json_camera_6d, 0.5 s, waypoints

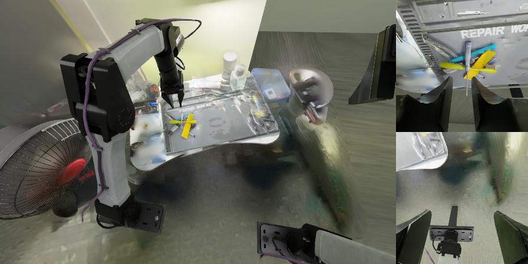R 337 -62 285, 13 -5 99, 99 8 -12, 87. L -83 -109 602, 8 48 87, 99 -11 -3, 26. Camera 564, -8 -44 -90
{"right": {"position": [0.337, -0.062, 0.285], "rotation": [0.068, -0.996, -0.062, 0.989, 0.076, -0.124], "gripper": 0.087}, "left": {"position": [-0.083, -0.109, 0.602], "rotation": [-0.076, -0.871, 0.486, 0.994, -0.106, -0.035], "gripper": 0.026}}

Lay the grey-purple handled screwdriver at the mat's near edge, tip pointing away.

{"right": {"position": [0.337, -0.062, 0.285], "rotation": [0.068, -0.996, -0.062, 0.989, 0.076, -0.124], "gripper": 0.087}, "left": {"position": [-0.080, -0.098, 0.605], "rotation": [-0.079, -0.850, 0.520, 0.994, -0.109, -0.027], "gripper": 0.025}}
